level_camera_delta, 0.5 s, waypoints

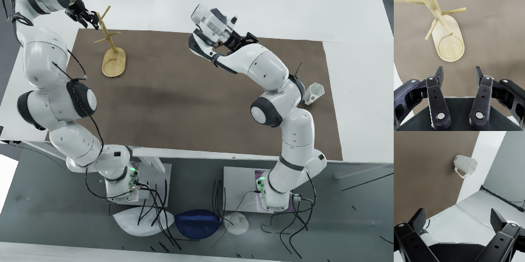R 277 894 712, 80 53 -26, 59 -77 24, 88. L -481 831 832, 11 99 13, 97 -7 -24, 53. Camera 1186, 1 94 35, 100 -1 0

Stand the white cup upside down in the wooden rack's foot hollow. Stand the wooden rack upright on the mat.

R690587491445508533500 L432490573541549473499
